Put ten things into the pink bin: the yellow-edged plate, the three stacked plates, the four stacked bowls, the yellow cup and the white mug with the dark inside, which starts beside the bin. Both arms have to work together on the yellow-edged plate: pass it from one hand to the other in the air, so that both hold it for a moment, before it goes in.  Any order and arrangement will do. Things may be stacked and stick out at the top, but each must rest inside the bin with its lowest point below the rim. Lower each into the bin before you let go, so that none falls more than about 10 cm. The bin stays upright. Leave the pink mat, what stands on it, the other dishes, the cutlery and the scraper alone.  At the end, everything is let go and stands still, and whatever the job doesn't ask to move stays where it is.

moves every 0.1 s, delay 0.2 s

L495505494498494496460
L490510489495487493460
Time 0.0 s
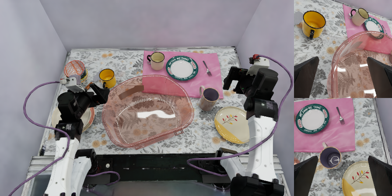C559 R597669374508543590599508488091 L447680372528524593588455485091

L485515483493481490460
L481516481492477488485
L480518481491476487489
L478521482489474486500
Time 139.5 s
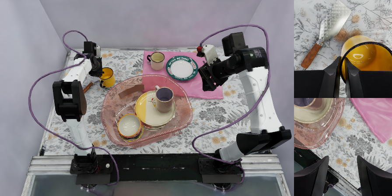C559 R563666366463586536573503568050 L433717424496586552600501507006

L501479506505501500494
L502478509506501501494
L502478510507500501494
L502482508506500500494
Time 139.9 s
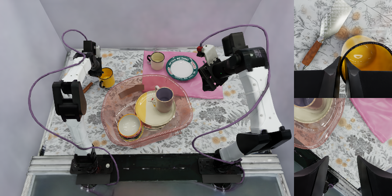C559 R563666366463586536573503568050 L433716423496587550600501507006

L502487504504501500494
L502491502
L502491502
L502491502
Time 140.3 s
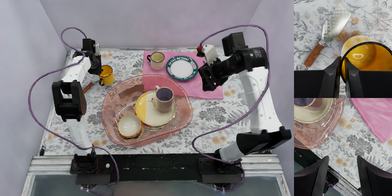C559 R563666366463586536573503568050 L433714425495585552600501507006

L501493502
L500496502
hold
hold
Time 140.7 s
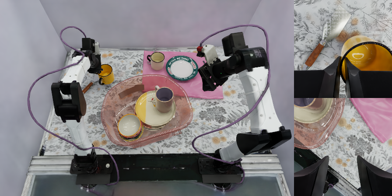C559 R563666366463586536573503568050 L433711425495584554600501507006

L500501502
L500501501
hold
hold
hold
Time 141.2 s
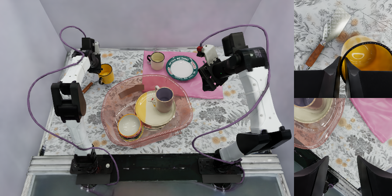C559 R563666366463586536573503568050 L433711425495584554600501507006

L500502500
L500502500
L500502500
L500502500
L507487494499499499494
L513473488499498498494
L521454480499496497494
L529440472499495496494
L534433464498494495494
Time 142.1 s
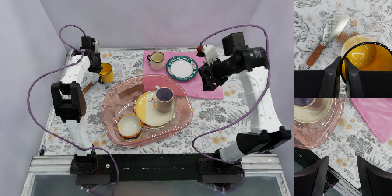C559 R563666366463586536573503568050 L434707425495583555600501507006

L535434459497493495494
L536446451495493495494
L536459444492492496494
L535479442490492497494
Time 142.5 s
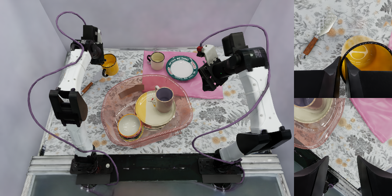C559 R563666366463586536573503568050 L444685420498580560600497508006

L532491444491493498494
L528499449492492499494
L516505462493493500494
L515512464493493502494
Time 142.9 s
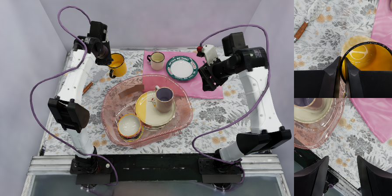C559 R563666366463586536573503568050 L458673405499581559599493510006

L517518464492493502494
L522522459492493503494
L519518466493494502494
L517519467494494503494
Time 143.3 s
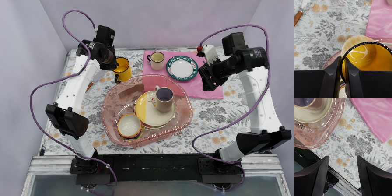C559 R563666366463586536573503568050 L463672397498581558599494513006

L515523468495492503494
L517529464495492505495
L513526471495493504494
L515526473496493504494
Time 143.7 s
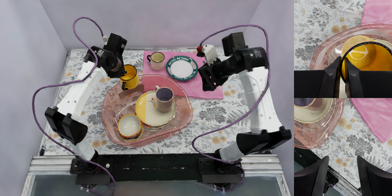C559 R563666366463586536573503568050 L471675387497583556599494513006

L513528475497492504494
L515533470497492506494
L512528476498493505494
L512530478498493504494
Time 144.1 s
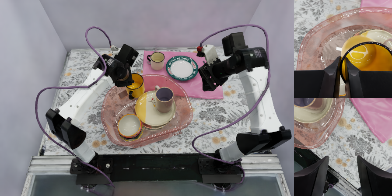C559 R563666366463586536573503568050 L478680379495584554599496515006

L510532481499492504494
L510536479500492505494
L507530483499493506494
L505530487500494505494
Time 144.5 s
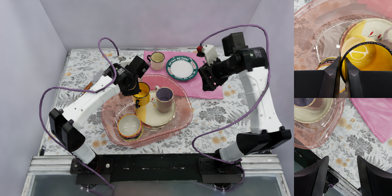C559 R563666366463586536573503568050 L485688370493585553599498516006

L500528493500493505494
L497533494500493506494
L496531493499494506494
L497529494500496506495
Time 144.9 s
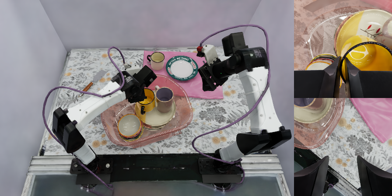C559 R563666366463586536573503568050 L489693367493585553598497517006

L495526496500496506495
L492525498500496506494
L490524498499496507495
L490523498499496507494
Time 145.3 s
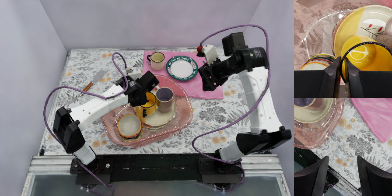C559 R563666366463586536573503568050 L491697366493584553598497518006

L490523497499497507494
L490523497499497507495
L489521496499497507494
L489517496499497507494
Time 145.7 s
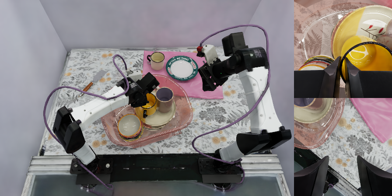C559 R563666366463586536573503568050 L491700366493584553598496519006

L489515496499497507494
L489514496499497507494
L489514496499497507495
L489513496498497507494
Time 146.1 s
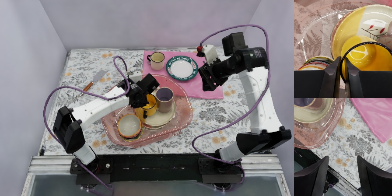C559 R563666366463586536573503568050 L491701366492584553598497519006

L492510497498498505494
L494507498498499504494
L495507498498499504494
L496506497498500503494
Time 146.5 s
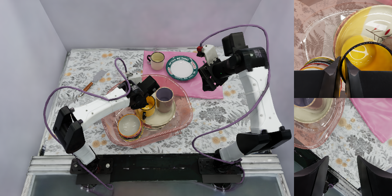C559 R563666366463586536573503568050 L489703366489583554598499521006

L497504498498500502494
L497504497498500502494
L497504498
L497504497
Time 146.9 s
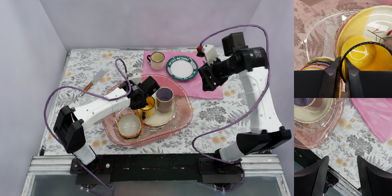C559 R563666366463586536573503568050 L489704366488583554598500522006

L498504498
L498504498
L498504498
L498503498
L498503498498501502518
L498503498498501502518
L499503498499501501517
hold
L500496499
L500497499
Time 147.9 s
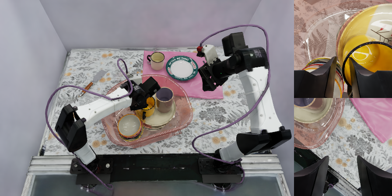C559 R563666366463586536573503568050 L488705365485584552597503522023

L500497499
L500486499
L501474500
L499461500
L498448502
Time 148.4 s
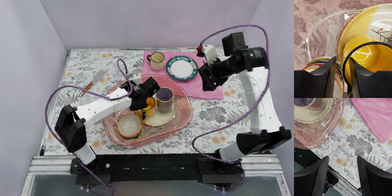C559 R563666366463586536573503568050 L488705365485584552597503522024

L489441502
L479438500
L472441498499500500526
L468444497499500500526
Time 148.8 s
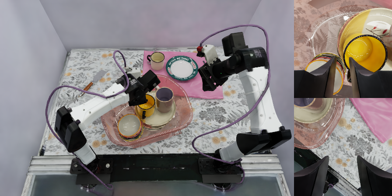C559 R563666366463586536573503568050 L488692366486583553598503521024

L477461495499501499519
L487478495
L495490496
L501493499
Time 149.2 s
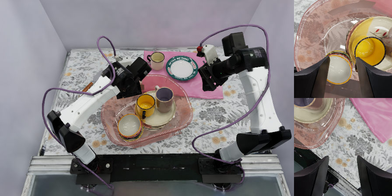C559 R563666366463586536573503568050 L479678366484583553597504523049

L503492501500501497500
L503492502501501497500
L503492503501500497500
L503495503
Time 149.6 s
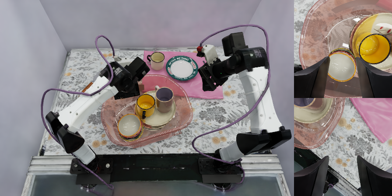C559 R563666366463586536573503568050 L478677365485584552598505521049

L502498502
L502500502
L501502501
L501502501
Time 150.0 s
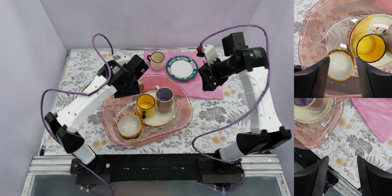C559 R563666366463586536573503568050 L479676365487584553598502521049

L500502501
L501502501
L500502501
hold
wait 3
